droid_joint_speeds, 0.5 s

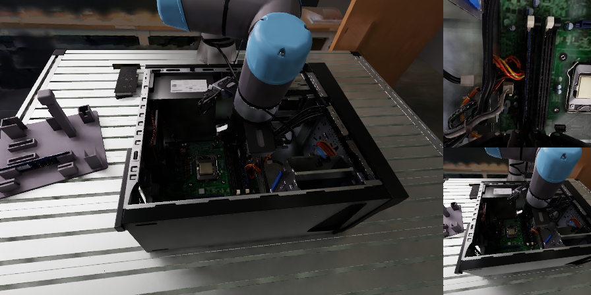R joints 74 -80 122 -118 -93 -197, 418 3 46, -26 0 -97, 0 -100 0, 5. Camera 755 -111 474, -60 13 -79, 12 99 7

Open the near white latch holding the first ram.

[-0.01, -0.03, 0.05, -0.01, 0.00, -0.01, 0.94]
